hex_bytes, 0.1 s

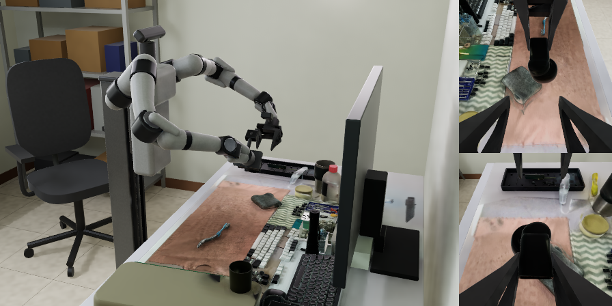R 92 697 1785, 29 56 78, 94 0 -35, 35. L 140 667 1895, -28 59 -76, -94 -1 35, 56. Camera 863, 0 34 94, 100 0 0

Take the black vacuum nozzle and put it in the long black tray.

800800800800800800FFF81A80888B7E381B8035C3
